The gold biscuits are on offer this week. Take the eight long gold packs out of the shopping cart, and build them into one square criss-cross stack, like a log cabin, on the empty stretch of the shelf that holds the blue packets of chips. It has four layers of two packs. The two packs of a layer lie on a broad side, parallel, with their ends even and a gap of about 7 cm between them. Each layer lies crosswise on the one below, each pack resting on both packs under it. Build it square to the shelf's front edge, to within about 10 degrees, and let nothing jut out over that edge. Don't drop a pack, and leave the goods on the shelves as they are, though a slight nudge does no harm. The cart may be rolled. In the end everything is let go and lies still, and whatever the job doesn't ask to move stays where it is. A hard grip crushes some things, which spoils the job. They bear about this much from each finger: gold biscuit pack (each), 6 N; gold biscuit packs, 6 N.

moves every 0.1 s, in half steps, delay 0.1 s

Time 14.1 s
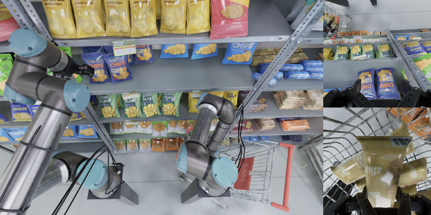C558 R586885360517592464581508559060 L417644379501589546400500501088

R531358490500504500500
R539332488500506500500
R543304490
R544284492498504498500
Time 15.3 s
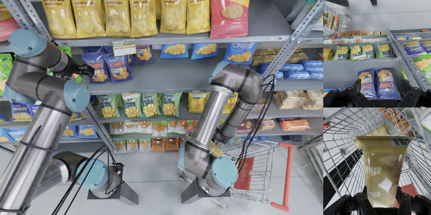C558 R597809363525591466575504566060 L417644379501589546400500501088

R494250536498458492500
R492252542498454492500
R487254551499448490500
R485256557499444490500
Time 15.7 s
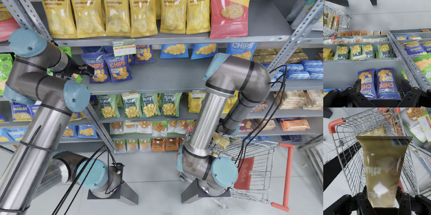C558 R596779368533590471562502579060 L417644379501589546400500501088

R485258565499438490500
R482260571499436490500
R482266585499434488500
R479272593497432486500
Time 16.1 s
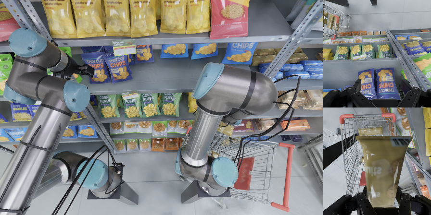C558 R595750377543588481540500592060 L417644379501589546400500501088

R476284611495434480500
R474294627495434476500
R470314647496438470500
R468330663496440466500
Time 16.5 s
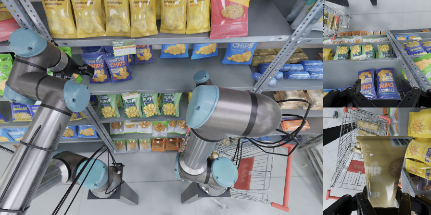C558 R592724391554584493513500599060 L417644379501589546400500501088

R467358673496448468500
R467382681496456470500
R469416681497468476500
R471442681499478482500
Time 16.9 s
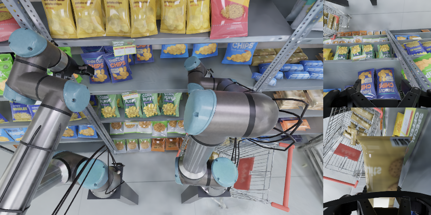C558 R589707412565576505492500600060 L417644379501589546400500501088

R473468679499488490500
R475488677500496496500
R477502675
R479512673502504502500
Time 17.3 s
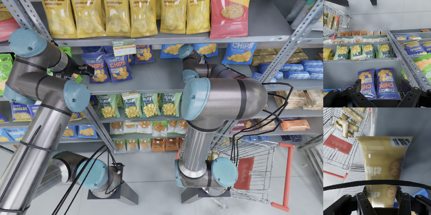C558 R586703433568573508487501599060 L417644379501589546400500501088

R484516663502506504500
R486518655502506504500
R491518638500508504500
R496518624500508502500
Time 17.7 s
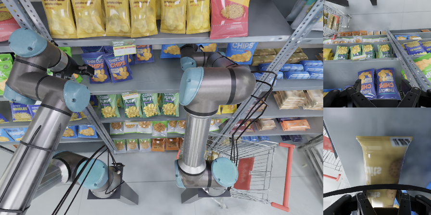C558 R584704453567574507489500599060 L417644379501589546400500501088

R499518598500510502500
R502520578500510502500
R505522556500508502500
R508526540500506502500
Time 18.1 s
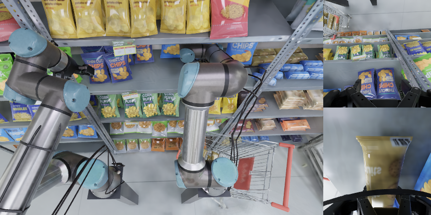C558 R584706464567574505493500600060 L417644379501589546400500501088

R511528525
R511530515498502504500
R512530509
R512528505500502506500
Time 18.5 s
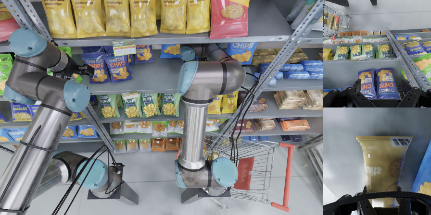C558 R585708467566575504495500600060 L417644379501589546400500501088

R510524503
R508520502
R506516500
R504514500
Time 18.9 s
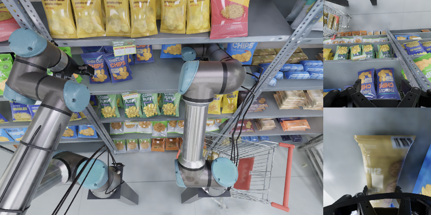C558 R586711468565576504495499600060 L417644379501589546400500501088

R502510498
R502508498
R500508498
R500506500
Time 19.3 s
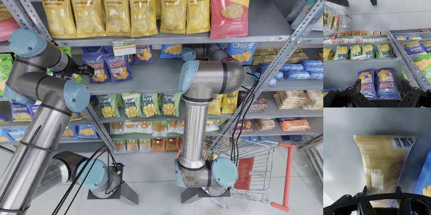C558 R586712468564576503495499600060 L417644379501589546400500501088

hold
hold
hold
hold
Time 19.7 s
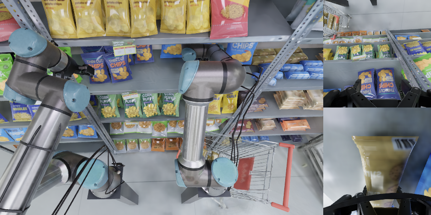C558 R586712468564576503495500600060 L417644379501589546400500501088

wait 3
R500498500500500500511
R500498500500500500511
R500498500500500500511
R500498500500500500511
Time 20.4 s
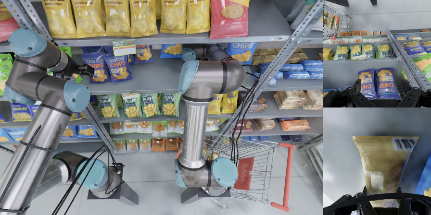C558 R586712468564576503495500600064 L417644379501589546400500501088

R498494500500500498507
R496492500500500496500
R490482499501500488500
R486476499501500482500
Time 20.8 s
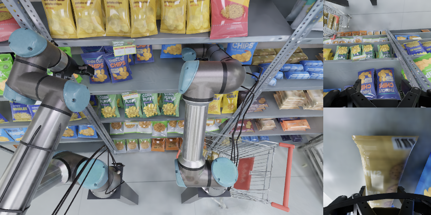C558 R586712468565576503495500600071 L417644379501589546400500501088

R480466493501500476500
R477462489502500470500
R478462465501500472500
R483462445501502474500
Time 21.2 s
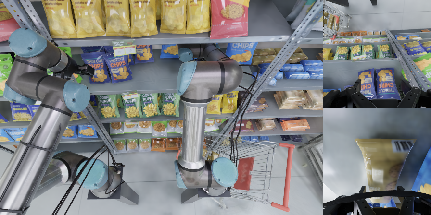C558 R584708467572570503496500600071 L417644379501589546400500501088

R493466402501506482500
R503466368501510490500
R513478328500520500500
R520490299502528508500
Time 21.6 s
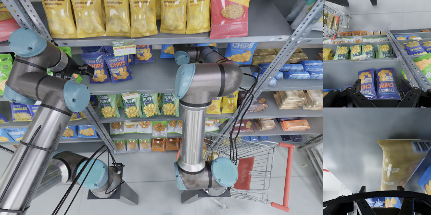C558 R583704455577563501498500600071 L417644379501589546400500501088

R525510279503538516517
R528528267505546522517
R526552263509556528517
R524572263510562533517
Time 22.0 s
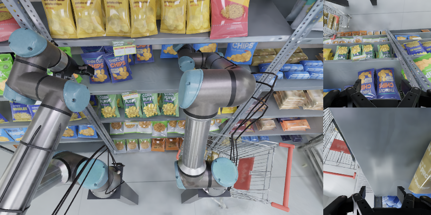C558 R586705428572569490515499599077 L417644379501589546400500501088

R524594273512568535511
R521612283514572535500
R520636305516576535500
R517654323518578533500
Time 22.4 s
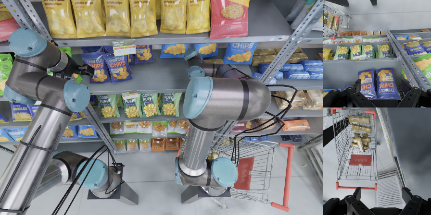C558 R589717402556579476542498591088 L417644379501589546400500501088

R516676343521580529500
R515692359521582527500
R514704375521584523500
R512714384521584521500
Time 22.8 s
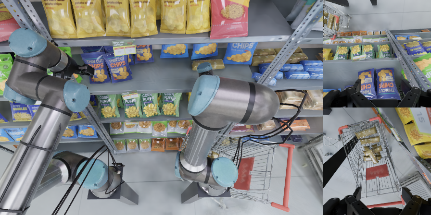C558 R592738383536587467570498571088 L417644379501589546400500501088

R511722398519586519500
R509726406517586517500
R508730418515588513500
R506732426513590511500
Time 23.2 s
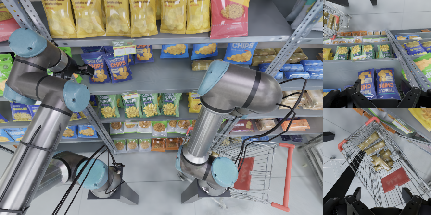C558 R593766371516592465591500542088 L417644379501589546400500501088

R505734432511590511500
R505736436509590510500
R503734440509590510500
R503732442508588508500
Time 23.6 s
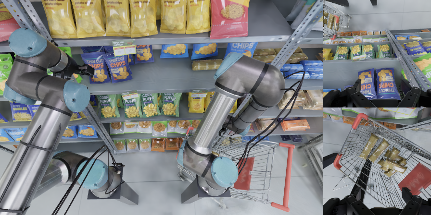C558 R595794364499594467600503506088 L417644379501589546400500501088

R503710448508580508500
R502688454506572506500
R502648464504556504500
R501614472504542504500
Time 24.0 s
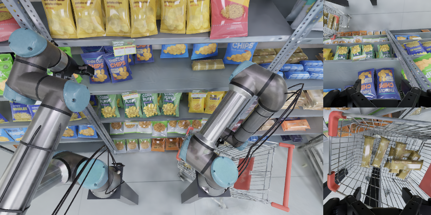C558 R595816359487595471597506477088 L417644379501589546400500501088

R499574482502526502500
R499544488502516502500
R498522494500508500500
R500510496
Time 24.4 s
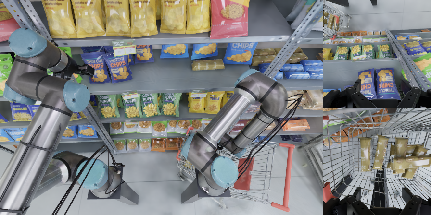C558 R595827356482595474593508464088 L417644379501589546400500501088

R500504498
hold
hold
hold
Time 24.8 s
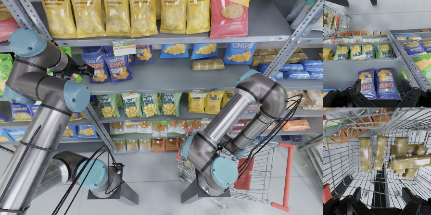C558 R595828356482595474593507463088 L417644379501589546400500501088

hold
R494512502500500502490
R486526505500500504490
R469560510496500506490
R453590518493500510490
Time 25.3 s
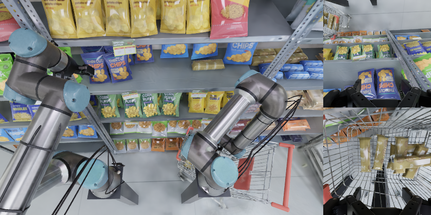C558 R595830356481595474592508463084 L417644379501589546400500501088

R433626523489500511493
R418654528487500515500
R408674531485500515500
R404684531485498517500
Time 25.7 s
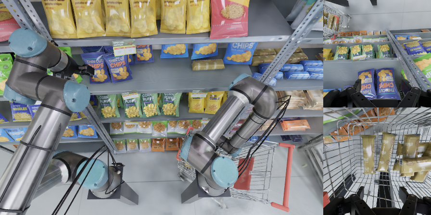C558 R587845359477592470592511462077 L417644379501589546400500501088

R410686529487498515500
R419682524489498513500
R439664517492500510500
R455648512494500508500
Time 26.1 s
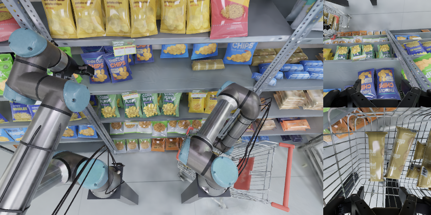C558 R577867363471589465591514462077 L417644379501589546400500501088

R474614507496500504500
R484588503
R492556502
R494532500
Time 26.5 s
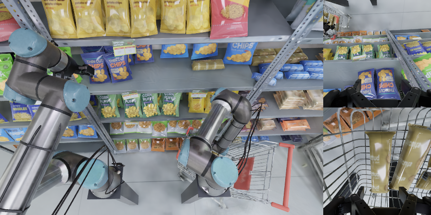C558 R574881363470588464591515461077 L417644379501589546400500501088

R496516500
R496508500
R498504500
hold
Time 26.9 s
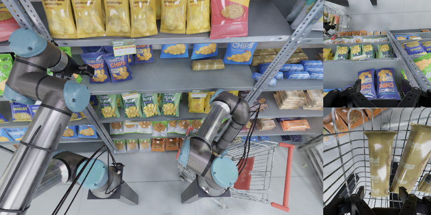C558 R574883363470588464591515461077 L417644379501589546400500501088

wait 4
R498506500
R498514502
R494534502
R492552502498498502500
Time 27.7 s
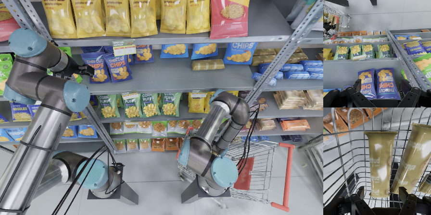C558 R573884364470588464591515462077 L417644379501589546400500501088

R490562501
R490568501
R492558502
R494548502
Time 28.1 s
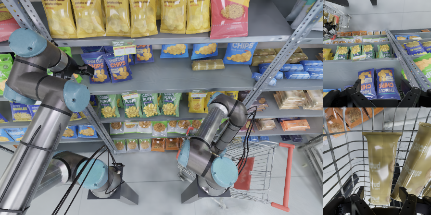C558 R572892364469588463591516462077 L417644379501589546400500501088

R496532502500500500490
R498518500500500500490
R498510500500500500483
R500506500500500500483
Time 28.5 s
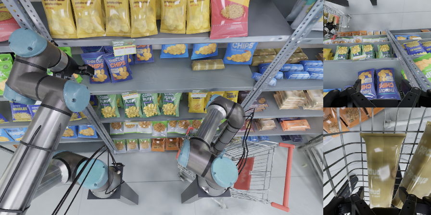C558 R571895364469588462591516462073 L417644379501589546400500501088

R500502500500500500487
R500502500500500500493
hold
hold
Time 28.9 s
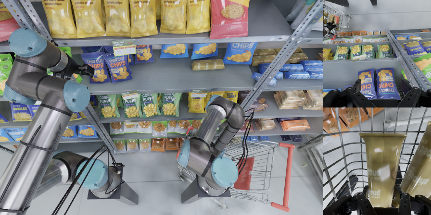C558 R571896364469588462591516462060 L417644379501589546400500501088

hold
R500502500
R500506500
R500506500
R500506500
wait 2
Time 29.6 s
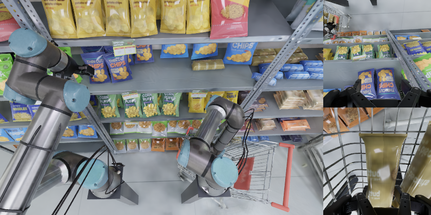C558 R571896364469588462591516462060 L417644379501589546400500501088

hold
R498502500
R498506502
R498506502
R498504500
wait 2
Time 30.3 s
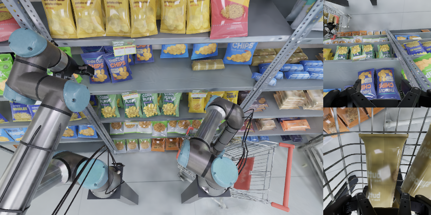C558 R571897364469587462591516463060 L417644379501589546400500501088

hold
R500504502
R500506502
R500506502
R500504500
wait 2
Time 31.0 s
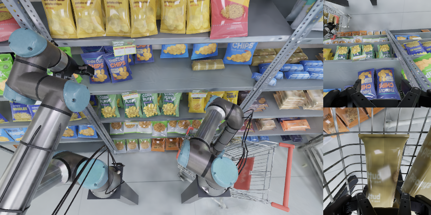C558 R571898364469588462591516463060 L417644379501589546400500501088

hold
hold
R500504500
R500506502
R500506502
R500504500
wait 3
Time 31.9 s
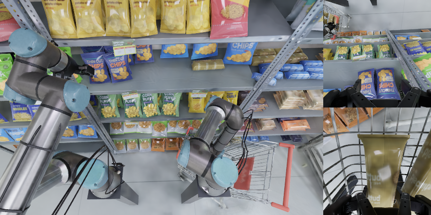C558 R571899364469587462591516462060 L417644379501589546400500501088

R500504502
R498506502
R498506502
R498504500
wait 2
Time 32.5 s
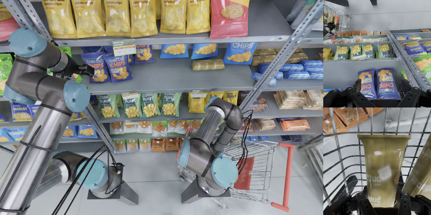C558 R571899364469588463591516463060 L417644379501589546400500501088

hold
R500504500
R500506500
R500506500
R500504500
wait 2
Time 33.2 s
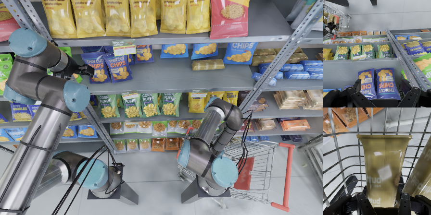C558 R571900364469588462591516462060 L417644379501589546400500501088

hold
R500504502
R500506502
R500506502
R500504500
hold
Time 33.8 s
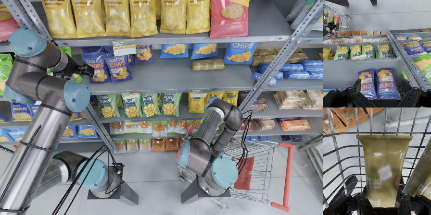C558 R571901364469587462591516462060 L417644379501589546400500501088

hold
hold
hold
R502488500500500500511
R502478498500500500511
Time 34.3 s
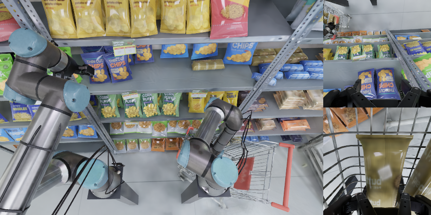C558 R571901364469587462591516462060 L417644379501589546400500501088

R504466498500500500511
R508458500500500498511
R508464502500500498507
R506474502
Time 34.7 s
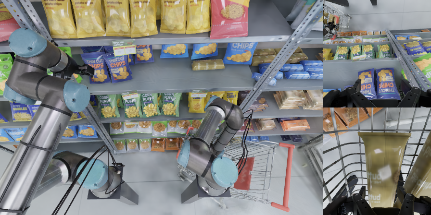C558 R571897363469587462591516462071 L417644379501589546400500501088

R506484502
R504490502
R504494504
R504496504
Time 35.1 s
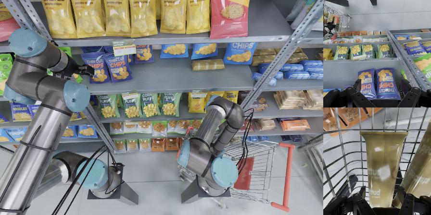C558 R571896363470587462591515463071 L417644379501589546400500501088

R502498502
hold
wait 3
R500502500500500500495
R500502500500500500495
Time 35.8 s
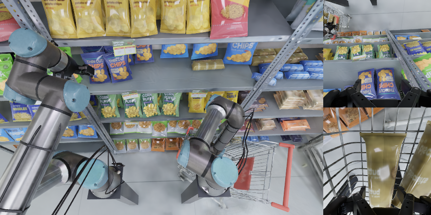C558 R571895364470588462591515462071 L417644379501589546400500501088

R500504500500500500488
R498504500500500500488
R498504498500500502490
R498502496500500502493
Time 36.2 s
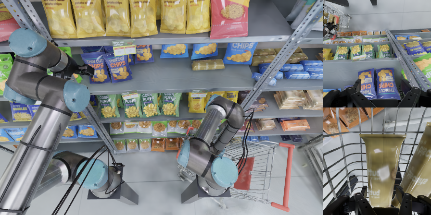C558 R572896364470588462591515462063 L417644379501589546400500501088

hold
hold
hold
hold
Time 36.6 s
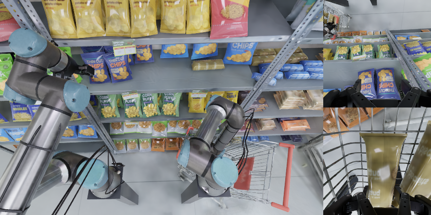C558 R572896364469588462591516462059 L417644379501589546400500501088

R498502500
R498506500
R498506502
R500506502
R500504502
hold
